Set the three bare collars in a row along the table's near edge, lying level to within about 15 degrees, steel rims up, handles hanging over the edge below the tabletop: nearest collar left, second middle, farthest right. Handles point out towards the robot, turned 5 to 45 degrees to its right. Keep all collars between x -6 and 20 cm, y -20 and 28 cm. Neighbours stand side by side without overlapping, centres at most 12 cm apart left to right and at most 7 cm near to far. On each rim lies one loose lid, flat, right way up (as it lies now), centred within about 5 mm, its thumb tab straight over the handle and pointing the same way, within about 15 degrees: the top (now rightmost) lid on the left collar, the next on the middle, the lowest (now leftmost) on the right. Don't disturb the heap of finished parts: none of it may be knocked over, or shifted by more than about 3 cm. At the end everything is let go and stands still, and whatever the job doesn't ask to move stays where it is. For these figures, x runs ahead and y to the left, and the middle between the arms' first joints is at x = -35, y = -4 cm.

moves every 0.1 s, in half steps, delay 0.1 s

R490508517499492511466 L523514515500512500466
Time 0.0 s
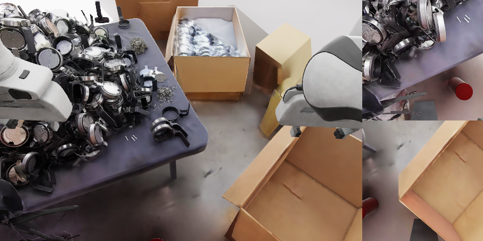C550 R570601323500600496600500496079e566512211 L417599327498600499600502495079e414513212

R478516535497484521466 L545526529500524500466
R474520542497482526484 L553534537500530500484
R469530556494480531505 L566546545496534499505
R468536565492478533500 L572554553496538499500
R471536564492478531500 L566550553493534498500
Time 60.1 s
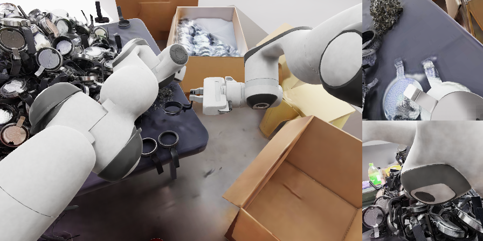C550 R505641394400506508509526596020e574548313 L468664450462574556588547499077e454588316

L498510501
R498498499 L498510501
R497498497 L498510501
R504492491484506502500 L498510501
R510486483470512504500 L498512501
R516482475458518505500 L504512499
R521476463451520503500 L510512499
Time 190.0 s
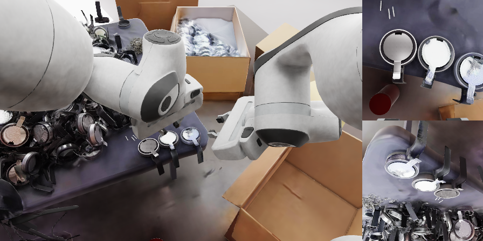C550 R520627349428558539453501412045e552509254 L490631349500600499581500559033e441513265

hold
hold
hold
hold
hold
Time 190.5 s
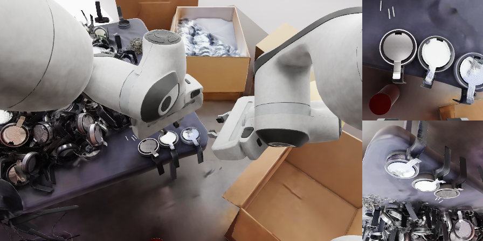C550 R520627349428558539453501412045e552509254 L490631349500600499581500559033e441513265

hold
hold
hold
hold
hold
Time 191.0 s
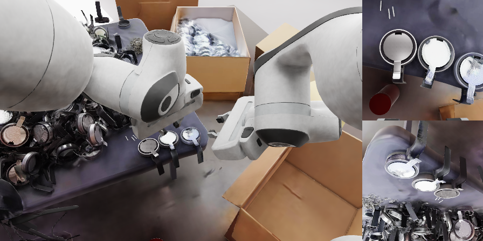C550 R520627349428558539453501412045e552509254 L490631349500600499581500559033e441513265

done
